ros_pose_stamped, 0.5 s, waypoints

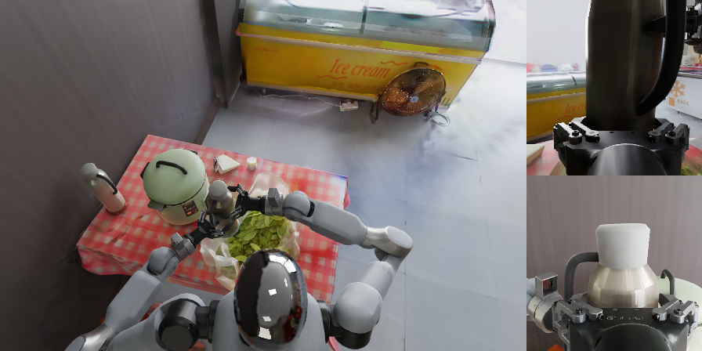R 416 182 406, 18 97 -17, 98 -19 0, 101. L 428 158 289, 71 -70 -9, -70 -71 0, 95. Camera -130 13 1384, 56 0 -83, 0 -100 0
right_pose: {position: {x: 0.4162, y: 0.1815, z: 0.4064}, orientation: {x: -0.589, y: -0.489, z: -0.496, w: 0.409}}
right_gripper: {position: 0.1014}
left_pose: {position: {x: 0.4277, y: 0.1582, z: 0.2888}, orientation: {x: 0.684, y: -0.281, z: 0.622, w: 0.257}}
left_gripper: {position: 0.0948}

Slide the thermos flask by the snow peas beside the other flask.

right_pose: {position: {x: 0.4072, y: 0.1273, z: 0.4129}, orientation: {x: -0.593, y: -0.489, z: -0.493, w: 0.407}}
right_gripper: {position: 0.1018}
left_pose: {position: {x: 0.4308, y: 0.1885, z: 0.2901}, orientation: {x: 0.685, y: -0.277, z: 0.624, w: 0.252}}
left_gripper: {position: 0.0539}
